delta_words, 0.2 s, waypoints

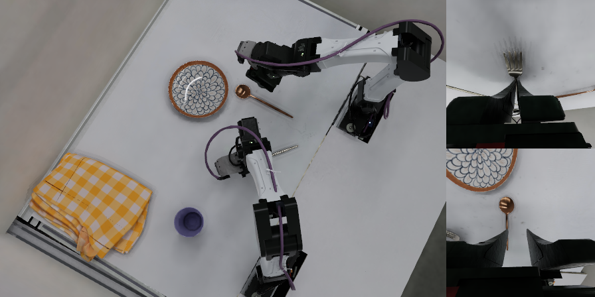R 114 1126 420, -46 87 20, 40 0 92, 42. L 108 1211 178, 0 100 -1, -35 0 94, 6. Camera 1224, -1 98 17, 100 1 0

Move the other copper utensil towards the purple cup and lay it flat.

R right 0 tipright 1 open 1 L left 10 up 27 near 2 cw 1 close 6
